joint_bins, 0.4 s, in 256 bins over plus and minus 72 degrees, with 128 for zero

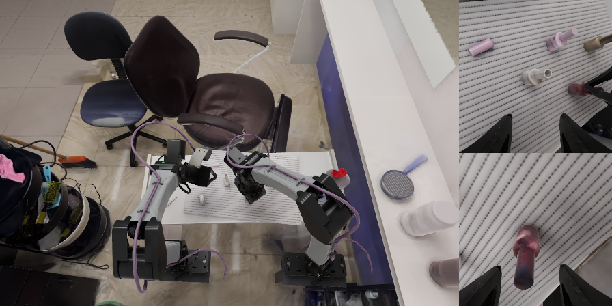R joints 44 104 70 -56 0 98, 232 -9 76, -1 0 -100, -81 -58 1, 45. L joints -1 77 47 -39 32 12, 279 135 134, 29 -54 -79, -40 -82 42, 38. Camera -82 35 974, 47 3 -88, 3 -100 -2

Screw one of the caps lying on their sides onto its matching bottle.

128 128 128 128 128 128 131 127 141 143 111 113 115 107
